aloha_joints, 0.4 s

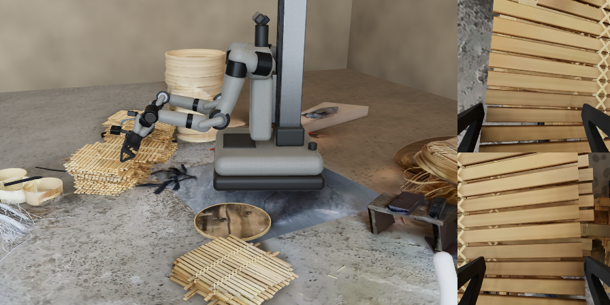R joints -1 -22 5 -96 -5 68 2, 619 -92 179, 56 15 -82, -10 -97 -24, 90. L joints -10 -2 4 -92 16 67 1, 635 154 190, 56 -20 -80, 0 -97 24, 90. Torso joints 11. Base. Camera 198 2103 908, -1 -94 -34, -100 1 0
[-0.173, -0.034, 0.070, -1.598, 0.272, 1.177, 0.016, 1.00, -0.011, -0.378, 0.079, -1.681, -0.092, 1.192, 0.038, 1.00, 0.011, 0.000, 0.000, 0.000]

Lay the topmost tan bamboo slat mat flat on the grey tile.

[-0.173, -0.034, 0.070, -1.598, 0.272, 1.177, 0.016, 0.99, -0.011, -0.378, 0.079, -1.681, -0.092, 1.192, 0.038, 0.99, 0.011, -0.018, 0.006, -0.007]
